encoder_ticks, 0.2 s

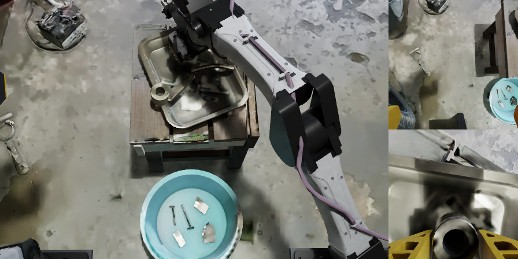R joints 33 146 133 -53 1 0, 497 5 388, 34 21 -92, 54 -84 1, 37. L joints 12 76 97 -84 7 11, 271 346 653, 47 -2 -88, -2 -100 2, 94. Camera 16 -4 1201, 32 0 -95, -1 -100 0
2419,3714,3557,1448,2058,2044,37,2182,2915,3156,1089,2129,2176,94

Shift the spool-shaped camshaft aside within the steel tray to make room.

2419,3703,3558,1450,2050,2039,0,2182,2915,3156,1089,2129,2176,94
